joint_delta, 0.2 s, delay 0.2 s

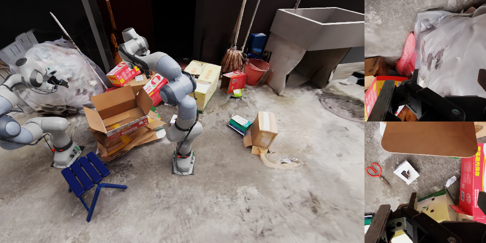R joints 24 -7 21 -91 -10 84 93, 389 -152 517, 14 -15 -98, 77 64 1, 88. L joints 5 -63 7 -158 1 126 8, 351 536 410, 51 -1 -86, -2 100 -2, 88. Camera -719 -481 1163, 70 2 -71, 5 -100 2

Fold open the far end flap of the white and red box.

R496513506518497488504500
